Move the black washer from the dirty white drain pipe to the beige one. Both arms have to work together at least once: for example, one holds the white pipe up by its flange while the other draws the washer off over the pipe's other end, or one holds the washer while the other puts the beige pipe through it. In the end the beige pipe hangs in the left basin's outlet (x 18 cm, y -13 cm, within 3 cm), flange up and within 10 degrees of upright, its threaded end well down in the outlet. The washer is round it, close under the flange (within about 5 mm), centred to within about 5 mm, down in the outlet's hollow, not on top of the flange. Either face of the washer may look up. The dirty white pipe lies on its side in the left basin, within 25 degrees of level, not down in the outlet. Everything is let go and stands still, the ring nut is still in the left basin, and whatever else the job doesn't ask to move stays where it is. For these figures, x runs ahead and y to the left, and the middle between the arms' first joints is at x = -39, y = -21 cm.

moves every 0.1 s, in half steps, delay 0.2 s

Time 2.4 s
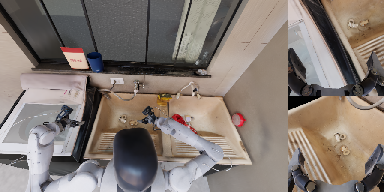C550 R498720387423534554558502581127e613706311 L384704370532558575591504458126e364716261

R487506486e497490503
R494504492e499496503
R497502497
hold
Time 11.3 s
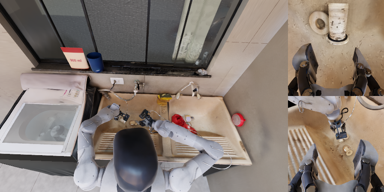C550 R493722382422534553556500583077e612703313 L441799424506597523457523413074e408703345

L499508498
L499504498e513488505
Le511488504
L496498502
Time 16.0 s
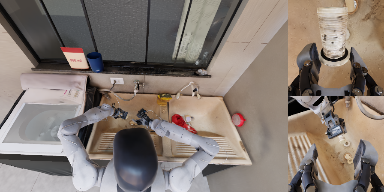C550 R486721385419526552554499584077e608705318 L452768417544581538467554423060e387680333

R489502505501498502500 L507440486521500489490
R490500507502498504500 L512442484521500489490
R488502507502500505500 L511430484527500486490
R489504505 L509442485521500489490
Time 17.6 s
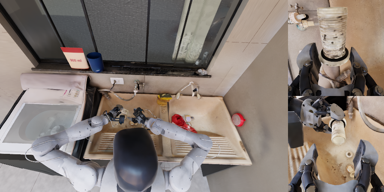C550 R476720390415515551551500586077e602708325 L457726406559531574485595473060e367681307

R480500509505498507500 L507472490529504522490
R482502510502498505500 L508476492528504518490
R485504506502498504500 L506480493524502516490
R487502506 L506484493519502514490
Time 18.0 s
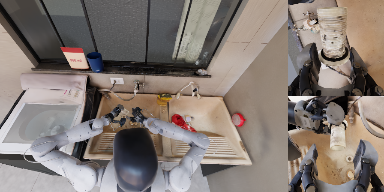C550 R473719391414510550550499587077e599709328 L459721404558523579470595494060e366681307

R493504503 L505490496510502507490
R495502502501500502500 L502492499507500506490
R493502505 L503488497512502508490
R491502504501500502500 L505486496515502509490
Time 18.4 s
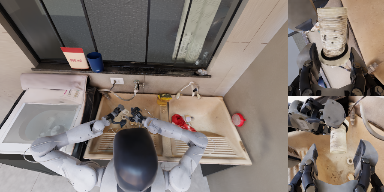C550 R470719392413508549550499587077e598710329 L460719403557518580463593505060e366680306

R491500504502500504500 L503488497513502510490
R493502503 L503490497511502510490
R497504503 L502492499507500506490
L502496499
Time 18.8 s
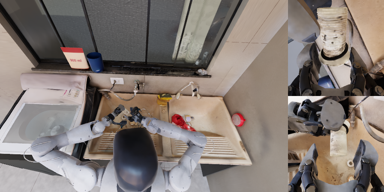C550 R469719393413506549549499587077e596711330 L460717403556515581457589514060e366680306

Le497508497
Le497508497
L500496500
L500496500
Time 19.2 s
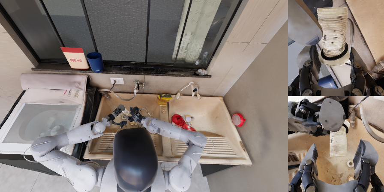C550 R469719393413506550550499587077e596711330 L461717403556514582455588515060e366681307

hold
hold
hold
hold
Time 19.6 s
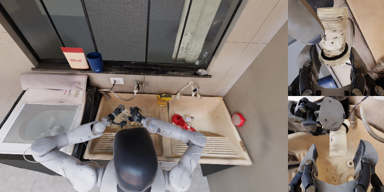C550 R469720393413506550550499587077e596711330 L460717403556514582455588515060e366681306

hold
R483496512500498500489
R472494521501500502489
R478494519501500502493
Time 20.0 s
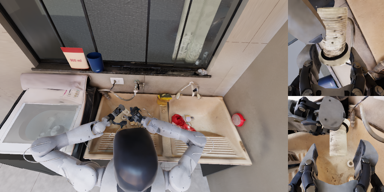C550 R468720394413506549549499587075e595711331 L461716403556514582455588516060e366681306

R482494514500500500490
R483494516500502500491
R484492514501500502495
R488494512
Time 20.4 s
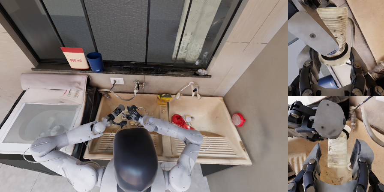C550 R463719397413506549549499587061e591711334 L460716403556514582455588516060e366681306

R489496509
R488496507
R486496508
R487498510
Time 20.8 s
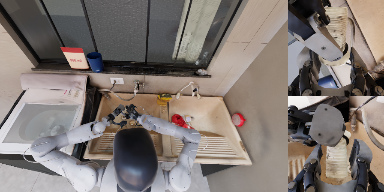C550 R460719399413505549549499587058e588711336 L460716403556514582455588516060e366681306

R493498505
R499496503500502500479
R501496502500502500479
R500496500500500500487
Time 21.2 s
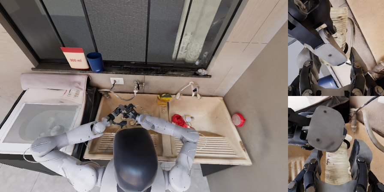C550 R458719400413505549549499587054e586711337 L460716403556514582455588516060e366681306

R500496500500500500488
R500496500500500500488
R500496500
hold
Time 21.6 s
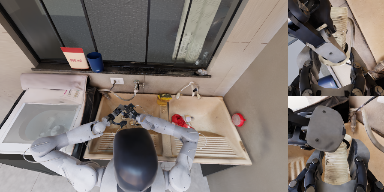C550 R458719400413505549549499587050e586711337 L460716403556514582455588516060e366681306

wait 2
L498500501498500496490
R500500500 L495500502497500493490
R502502499 L493498503494500492490
R504502498 L492496506494500492490
R507502497 L488494507494498492490
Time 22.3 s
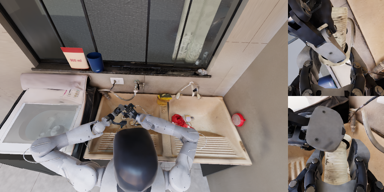C550 R458719400413505549549499587050e586711337 L460716402557513581458590515060e366681306

R509502496 L485492511495498489490
R507502497 L487494510496498491490
R507502497 L488496507496498491490
R509502496 L488496507495498489490
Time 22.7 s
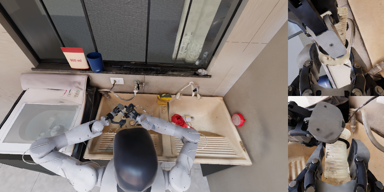C550 R460719399413505549549499587050e587711336 L459715403558513580465593511060e365682305

R509502496 L486496508493498490490
R508502494 L486496508495498493490
R509502496 L484494509
R509502496 L485492511
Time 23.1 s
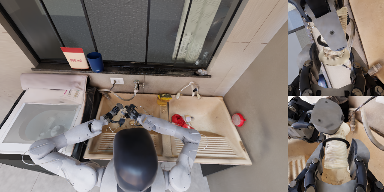C550 R461719399413505549549500587050e588711336 L458715404559513580470595507060e365682304

R507502497 L487494510
R507502497 L488494507
R509502496 L486492508
R509502496 L484492509
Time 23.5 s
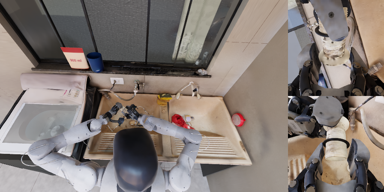C550 R462719398413505549549500587050e590711335 L456714405559512580471595507060e365682303

R507502497 L486492508
R507502497 L486494508
R509502496 L486492508
R511502495 L487492510
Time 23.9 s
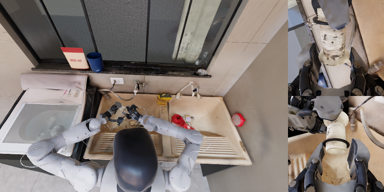C550 R464719397413505549549500587050e591711334 L455712406559512580471595507060e364682302

R509502496 L489494509
R504502498 L490496507
L491498504
L493498505
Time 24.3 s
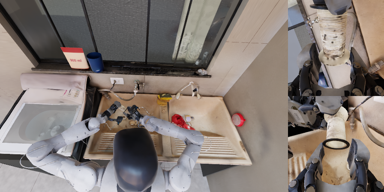C550 R465718396413505549549499587050e593711333 L454711406559512580471595507060e364682301

L497498503
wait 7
R519500489 L487502510496498502490
R539498479 L472504521491496504490
R548494475497502497490 L473528529480494509490
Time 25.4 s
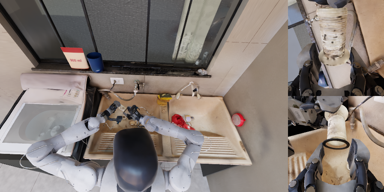C550 R466719396413505549549499587050e594711332 L452711407558513580470595506060e364682302

R546492475494502492490 L480550533473490512490
R526490484498502495490 L494534520482494510490
R522484490498502495490 L499536513486496508490
R529488487491504489490 L502556514480494509490
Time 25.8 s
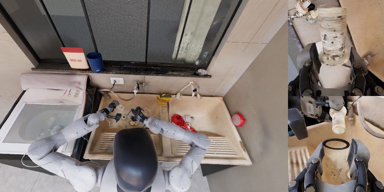C550 R475718392414509550550500586050e601709326 L448719413553528580465593490060e366681304

R535480489493506488490 L502572514476494510490
R534478487494506487490 L502574514476494510490
R534482487492506486490 L500576515476492510490
R534480487492506486490 L501574513476492510490
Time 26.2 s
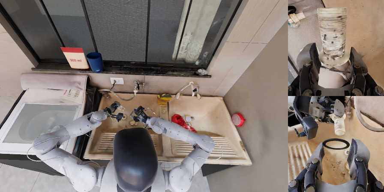C550 R481717389417519552553501585050e605706322 L448730416548543577460588476060e369679311

R534478487493506488490 L500574511476492510490
R534478487493506488490 L499574513476492510490
R532480488492504486490 L497572512476494510490
R535480489492504486490 L494572511477494512490
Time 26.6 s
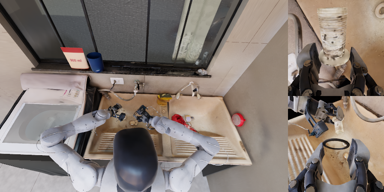C550 R488715387422532554557501582050e608701318 L449744418540559570456580458060e375678320

R536478488492506486490 L492574512476492510490
R535480489494506487490 L493572510478492510490e532522538
R532480488494506487490 L491572508476494510490e534524538
R535482489492506486490 L493572510474494511490
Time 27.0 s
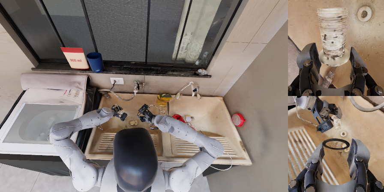C550 R496712384428544554560501580050e610697315 L448759421531573561453568443060e382679328

R532480488493506488490 L491566510478492510490
R520484496498504495490 L489568509478492510490
R505490502 L484574507474492511490
R501498502500500500504 L485568506476492510490
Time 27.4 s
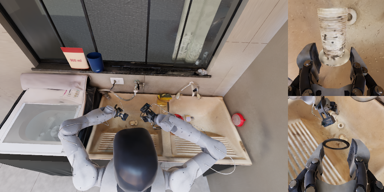C550 R502710382434553554563500578050e611694313 L446773423523584549452553431060e390683336

R500498500500500500490 L483568505478492510490
R500498500500500500493 L483572505476492510490
R500498500500500500493 L483570505476492510490
R500498500500500500493 L484570507480494509490
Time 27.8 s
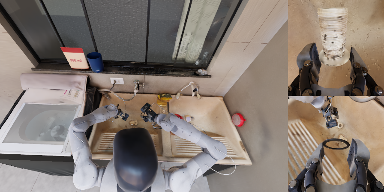C550 R502709382434553554563499577050e612694312 L443788424513594532453534419060e402691343

L483574505482494508490
L484562503486494508490
L489560500493496505490
L494566501
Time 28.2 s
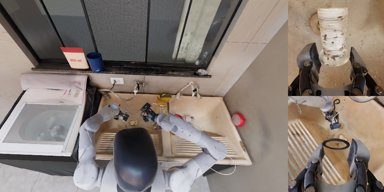C550 R502709382435553554563499577050e612694312 L441800425508597521454522414060e413700347

L494556496e537542499
L494536496e529524501
L491514500500500504515
L494506496499500503515
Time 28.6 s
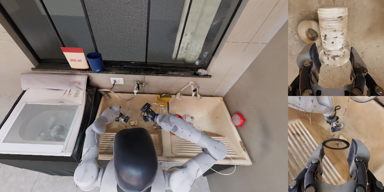C550 R502709382434553554563499577050e612694312 L441811425508598519455520413060e421708347

L498502496498500501511
hold
hold
L499504498
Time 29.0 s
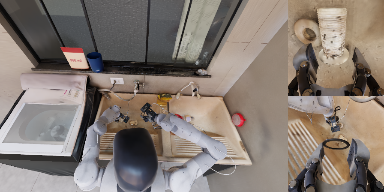C550 R502709382434553554563499577050e612694312 L440811426506598519455520413073e422709348

L499504498
L498482495
L496460491
L501436493504494500500
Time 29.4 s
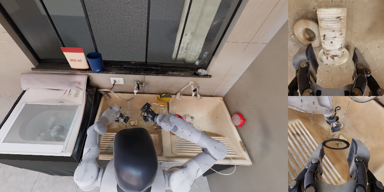C550 R502709382434553554563499577050e612694312 L440811425506598518455519413073e421708348

L507428490505490502500
L510442489504494498500
L539466489506490499500
L561484484509482505500e515476504
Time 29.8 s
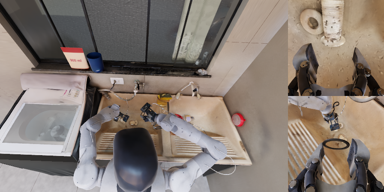C550 R502709382434553554563499577050e612694312 L439800423503598521459520411073e414697348

L565490485507488501500e524482505
L558496488508490503500
L559502490509484505500
L576506484508486503500
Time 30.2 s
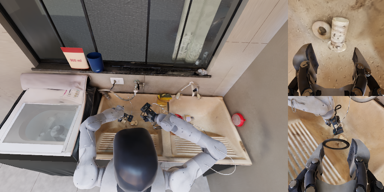C550 R502709382434553554563499577050e612694312 L449797421498596527468525408073e416693348

L575506482508486503500
L573506483509484505500
L574506485508484503500
L574506485508484503500
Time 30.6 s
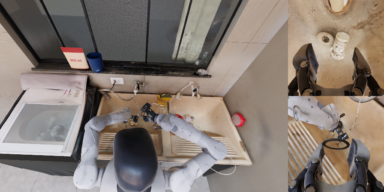C550 R502709382434553554563499577050e612694312 L462797418490594533479530407073e424695349

L571506487511482504500
L571506487508486503500
L544506492504492500500
L533502496504492500500
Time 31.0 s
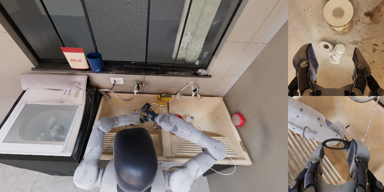C550 R502709382434553554563499577050e612694312 L476798415482591537489536407073e435699349

L531502495505490502500
L538504492504492500500
L530504493503492501500
L523502497503494501500
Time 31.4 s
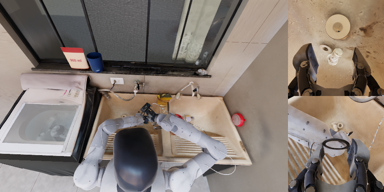C550 R502709382434553554563499577050e612694312 L483799413479590539494539408073e442702348

L521502497
L514502498502496499500
L513500499e507518495
L514502498500496500500e507518495
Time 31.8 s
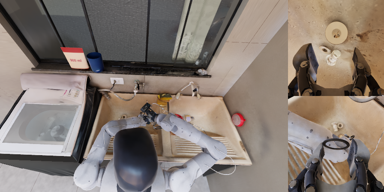C550 R502709382434553554563499577050e612694312 L487799412476589540497540409073e447704347

L514504496
L514502498502496499500
L508500499
L505502498
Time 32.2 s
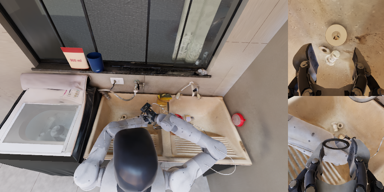C550 R502709382434553554563499577050e612694312 L489799412475588540499541409073e449707346

hold
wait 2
L497520508
L490536513
L489530509
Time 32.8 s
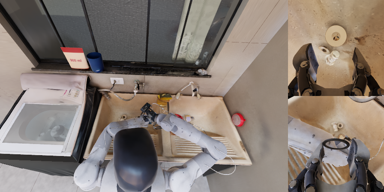C550 R502709382434553554563499577050e612694312 L490800412475588540500541409073e450708346

L491524508500500500495
L494522511500500500495
L491524510
L494516507
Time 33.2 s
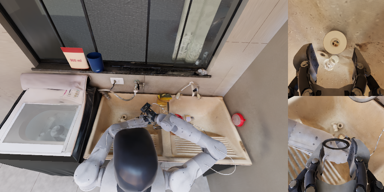C550 R502709382434553554563499577050e612694312 L488806414475588540500541409070e452712344

L494512507
L495512509
L496512506
L495510504
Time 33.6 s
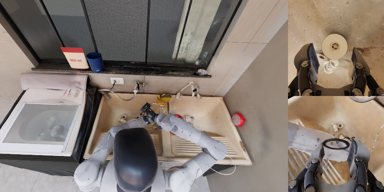C550 R502709382434553554563499577050e612694312 L487809416475588540500541409069e454715342

L498508505
L498510505
L497508503e499518494
L496504502501502502471e495512498
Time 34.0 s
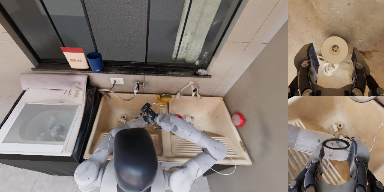C550 R502709382434553554563499577050e612694312 L486811417475588540500541409069e455717341

L501504497498498496471
L500500500499500498482
L500500500500500500486
L500500500500500500486
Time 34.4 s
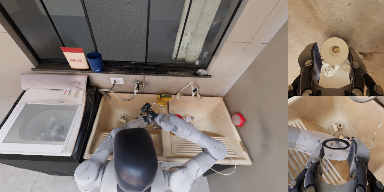C550 R502709382434553554563499577050e612694312 L486812417475588540499542409055e455719341

L500500500500500500486
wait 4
L498470501
L497442499
L498438505501500497490
R493528510497502497490 L489452505500498489490
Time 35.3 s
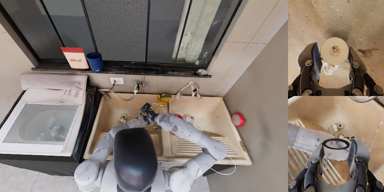C550 R502709382434553554563499577050e611694313 L486809416475588540500541409055e452717342

R486556519493504494490 L473458503499496483490
R483574521490504491504 L462456508499494483490
R490548513493502494500 L480470504500498489490
R490548513494502496490 L477474503501496487490
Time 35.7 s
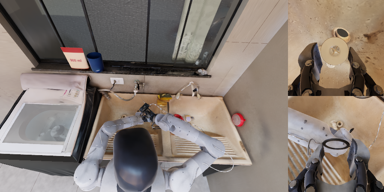C550 R501715385437556554565500576049e610694315 L481799417481590538505540409055e440708348

R487560521493504494490 L464472503499494478490
R483576521490506491504 L449464507499492477490
R489546514496504495500 L469474505500496485490
R490546513496502495490 L473474503500496485490
